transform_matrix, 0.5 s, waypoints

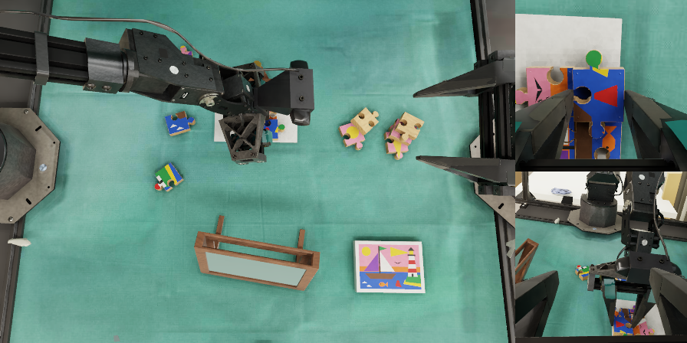R -3 -177 269, -2 100 -5, 99 3 16, 65. L 67 -1 36, 1 -38 -93, -100 -3 0, 35. Camera -133 8 664, 19 1 -98, 1 -100 0
right matrix: -0.163 0.986 -0.019 -0.003 0.042 0.026 0.999 -0.177 0.986 0.162 -0.045 0.269; gripper: 0.065
left matrix: 0.030 -1.000 0.009 0.067 -0.925 -0.031 -0.379 -0.001 0.379 0.003 -0.925 0.036; gripper: 0.035

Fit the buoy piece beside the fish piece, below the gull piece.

right matrix: -0.163 0.987 -0.019 -0.003 0.042 0.026 0.999 -0.177 0.986 0.162 -0.046 0.269
left matrix: 0.029 -1.000 0.011 0.067 -0.925 -0.031 -0.379 0.001 0.379 0.001 -0.925 0.031; gripper: 0.023
